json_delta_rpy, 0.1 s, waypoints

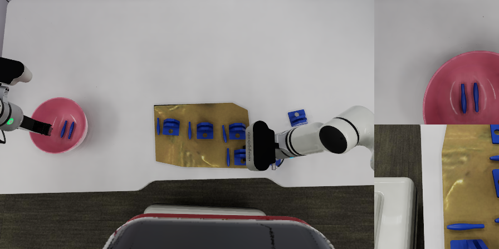R 243 -110 28, 0 36 -93, 100 0 0, 28. L 285 401 116, 0 0 -100, -22 -98 0, 17. Camera 143 7 861, 21 5 -98, 1 -100 -5

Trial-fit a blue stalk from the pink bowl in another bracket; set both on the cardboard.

{"right": {"position": {"x": 0.0, "y": -2.2, "z": 5.9}, "rotation": {"roll": 0.1, "pitch": -0.2, "yaw": 0.7}, "grip": 0.42}, "left": {"position": {"x": -0.9, "y": 0.3, "z": 0.7}, "rotation": {"roll": 0.1, "pitch": -0.1, "yaw": 0.1}, "grip": 0.26}}
